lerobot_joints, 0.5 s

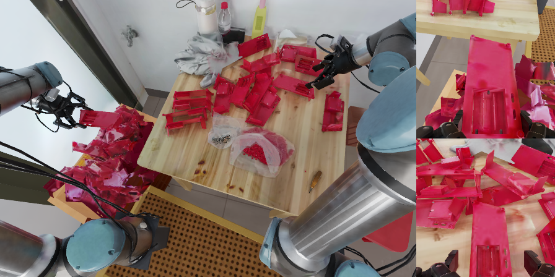R joints 68 -66 98 -120 -58 86, 655 -277 276, 17 50 -85, 94 -33 -1, 87. L joints 123 -66 103 -107 -116 -52, 411 594 232, 0 -53 -85, -100 0 0, 74. Camera 81 -12 921, 39 13 -91, 14 -99 -8
{"right_j1.pos": 67.7, "right_j2.pos": -65.6, "right_j3.pos": 98.4, "right_j4.pos": -120.3, "right_j5.pos": -58.0, "right_j6.pos": 86.4, "right_grip.pos": 99, "left_j1.pos": 123.4, "left_j2.pos": -66.4, "left_j3.pos": 102.7, "left_j4.pos": -107.3, "left_j5.pos": -116.5, "left_j6.pos": -51.8, "left_grip.pos": 84}

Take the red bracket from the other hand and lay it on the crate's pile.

{"right_j1.pos": 67.6, "right_j2.pos": -65.3, "right_j3.pos": 98.3, "right_j4.pos": -120.4, "right_j5.pos": -58.0, "right_j6.pos": 86.3, "right_grip.pos": 100, "left_j1.pos": 124.4, "left_j2.pos": -53.0, "left_j3.pos": 105.7, "left_j4.pos": -123.2, "left_j5.pos": -116.1, "left_j6.pos": -50.8, "left_grip.pos": 57}
